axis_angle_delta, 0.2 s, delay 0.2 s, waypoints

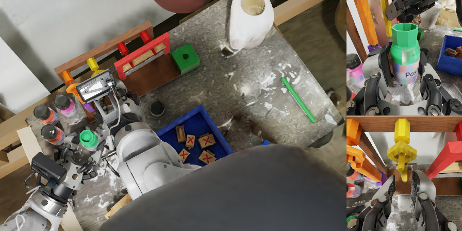R 462 43 146, 87 10 -49, 12 -99 0, 24. L 386 110 100, 58 -81 8, -82 -58 0, 41. Camera 181 7 1022, 19 -8 -98, -38 -92 0

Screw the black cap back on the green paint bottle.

right position: -3.1 -1.2 -1.3; rotation: -0.45 0.38 0.81 15.4; gripper: 5.4
left position: 0.0 0.0 0.0; rotation: 0.85 0.15 -0.51 0.2; gripper: 0.0
